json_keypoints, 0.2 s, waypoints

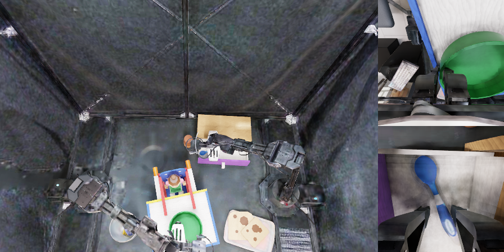R 223 -142 35, 16 -1 -99, 99 -1 16, 27. L -241 -6 179, -2 -31 -95, 100 0 -2, 5. Camera -231 -23 1260, 43 1 -90, 2 -100 0
{"right": {"points": [203.6, -140.6, 153.4, 199.6, -141.7, 31.2, 246.1, -142.2, 38.8]}, "left": {"points": [-239.1, 31.7, 293.3, -228.8, -6.1, 179.2, -253.6, -6.1, 179.7]}}

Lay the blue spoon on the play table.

{"right": {"points": [202.5, -142.4, 149.5, 197.7, -144.3, 27.4, 244.2, -145.1, 34.6]}, "left": {"points": [-238.9, 31.9, 295.0, -231.2, -6.1, 181.0, -251.2, -6.1, 181.4]}}
